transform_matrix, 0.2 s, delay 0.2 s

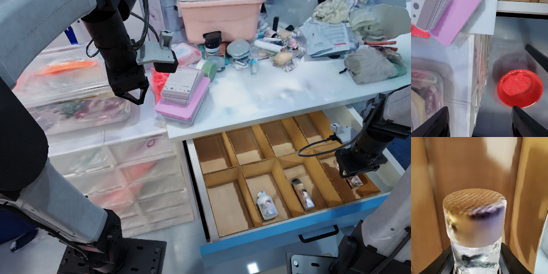R 281 -329 -71, 3 -5 -100, 34 -94 6, 32. L 301 208 191, 15 0 -99, -91 -40 -14, 50. Camera -89 2 567, 59 9 -80, 10 -99 -5
right matrix: 0.940 0.339 0.029 0.281 0.340 -0.939 -0.054 -0.329 0.009 0.061 -0.998 -0.071; gripper: 0.032
left matrix: 0.395 -0.906 0.150 0.301 -0.916 -0.400 -0.002 0.208 0.062 -0.136 -0.989 0.191; gripper: 0.050

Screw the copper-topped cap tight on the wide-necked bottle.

right matrix: 0.938 0.343 -0.043 0.263 0.342 -0.939 -0.023 -0.324 -0.048 0.007 -0.999 -0.112; gripper: 0.021
left gripper: 0.051
